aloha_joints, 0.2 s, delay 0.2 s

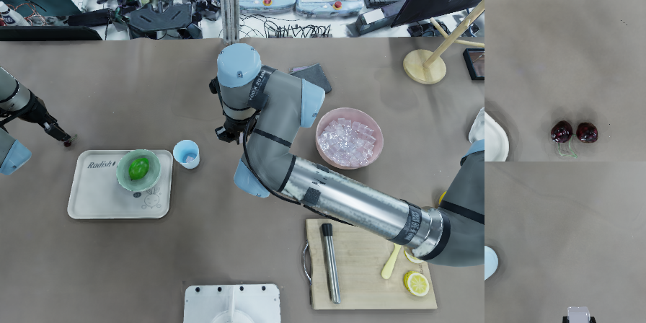R joints 36 -37 82 -97 113 42, 509 -36 142, 0 -1 -100, 35 -94 1, 19. L joints -60 -107 -79 -112 -128 -173, 585 531 65, 0 0 -100, 73 69 0, 76. Camera 198 -31 823, 34 -1 -94, -2 -100 0
[-1.044, -1.867, -1.385, -1.949, -2.228, -3.023, 0.87, 0.628, -0.644, 1.431, -1.691, 1.980, 0.740, 0.22]

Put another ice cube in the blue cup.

[-1.044, -1.867, -1.385, -1.949, -2.228, -3.023, 0.87, 0.509, -0.377, 1.107, -1.588, 1.908, 0.865, 0.00]
